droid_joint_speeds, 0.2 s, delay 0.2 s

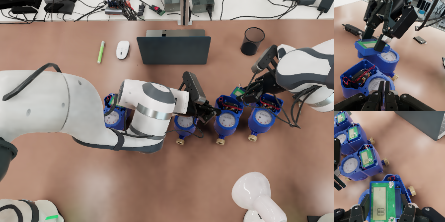R joints 9 -4 22 -142 56 151 -68, 435 -202 203, 12 53 -84, 81 -54 -23, 52. L joints -49 24 -10 -112 -114 159 116, 369 -110 193, 9 -85 -52, -93 -26 27, 4. Camera 10 8 957, 42 7 -90, 5 -100 -5

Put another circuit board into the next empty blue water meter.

[-0.01, 0.00, 0.00, -0.01, -0.35, -0.01, -0.02, 0.86, -0.05, 0.18, 0.04, 0.11, -0.05, -0.01, 0.19, 0.98]
